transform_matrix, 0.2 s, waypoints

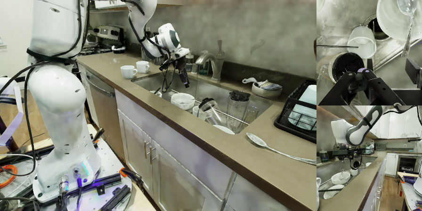R 655 57 6, 24 -36 -90, 79 61 -3, 55. Camera -27 -498 352, 55 67 -49, 77 -64 -1
matrix: -0.560 0.792 0.243 0.655 0.708 0.610 -0.357 0.057 -0.431 -0.028 -0.902 0.006; gripper: 0.055

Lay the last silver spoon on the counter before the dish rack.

matrix: -0.547 0.796 0.261 0.709 0.695 0.605 -0.388 0.081 -0.467 -0.031 -0.884 -0.019
